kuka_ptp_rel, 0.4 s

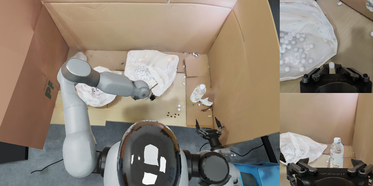R joints -149 68 60 135 33 15 -12, 256 -322 244, 95 15 -28, 15 -99 0, 102. L joints -24 -71 99 -99 -117 23 -27, 443 -49 71, 26 -30 -92, -78 -63 -1, 14. Camera -22 17 1274, 37 2 -93, 4 -100 0

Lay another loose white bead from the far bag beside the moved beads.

L: PTP_REL {A1 6.90, A2 -11.10, A3 -7.55, A4 4.34, A5 -5.15, A6 -0.26, A7 -10.95}
L: GRIP(0.0)
